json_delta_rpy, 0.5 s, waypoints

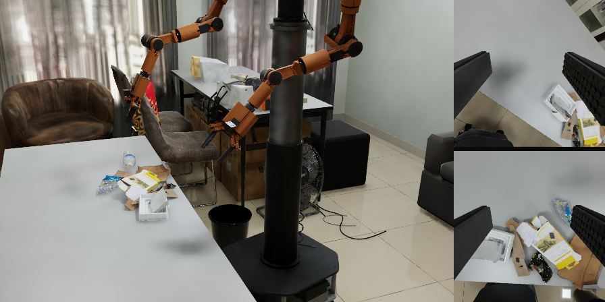R 580 -312 355, 44 -9 -89, -22 -97 -1, 72. L 513 200 348, 65 -20 -73, 27 -84 47, 67. Base. Camera 1364 1449 910, -55 -76 -34, -81 59 0

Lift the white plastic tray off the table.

{"right": {"position": {"x": -8.2, "y": 18.8, "z": -41.1}, "rotation": {"roll": 0.4, "pitch": 5.2, "yaw": -3.3}}, "left": {"position": {"x": -6.2, "y": -51.1, "z": -25.9}, "rotation": {"roll": -8.1, "pitch": 1.7, "yaw": 3.7}, "grip": 0.91}, "base": {"forward": -0.1, "left": 0.3, "turn_left": 0.0}}
